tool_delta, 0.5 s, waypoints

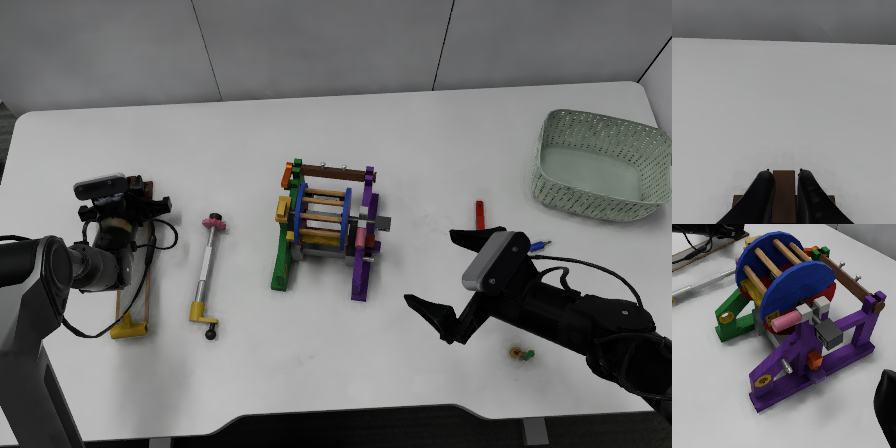R 114 657 250, -72 45 52, 60 3 80, 99. L -364 838 479, -10 43 90, 99 0 11, 10. Camera 861, -2 90 43, 100 2 0

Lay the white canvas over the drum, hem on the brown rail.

R500500500500500500501 L613506324514468483490
